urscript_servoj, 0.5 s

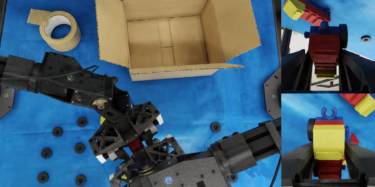R joints 23 29 -21 -7 83 -101, -168 -7 131, 11 4 -99, -58 82 -4, 31. L joints -7 13 8 -30 52 -117, -147 9 144, -44 -28 -85, 56 -83 -2, 42. Camera -135 11 681, 21 -2 -98, 1 -100 2
servoj([0.4026, 0.5075, -0.3677, -0.1215, 1.4443, -1.7696]) # right
rq_move(116) # right
servoj([-0.1300, 0.2217, 0.1328, -0.5300, 0.9078, -2.0421]) # left
rq_move(65) # left

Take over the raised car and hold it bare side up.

servoj([0.3994, 0.5027, -0.3655, -0.1230, 1.4401, -1.7687]) # right
rq_move(163) # right
servoj([-0.1109, 0.1733, 0.1147, -0.5095, 0.9698, -2.0632]) # left
rq_move(62) # left
